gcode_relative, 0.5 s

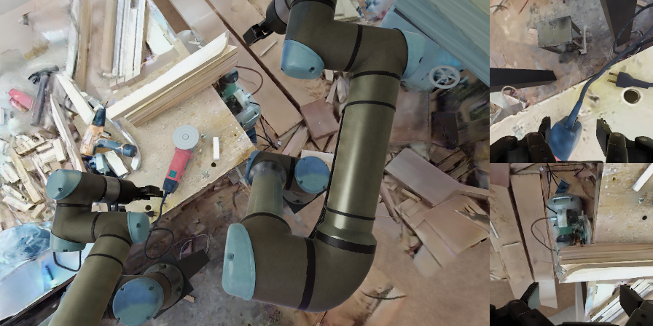R 377 -377 413, 48 0 -88, 2 100 2, 88. L 265 153 102, -20 -34 -92, 42 82 -39, 54. Camera -12 -43 967, 21 -15 -97, -58 -82 0

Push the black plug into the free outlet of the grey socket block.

T2 G91 G1 X-5.2 Y56.7 Z-10.2 A15.6 B-6.7 C50.0 S27.7
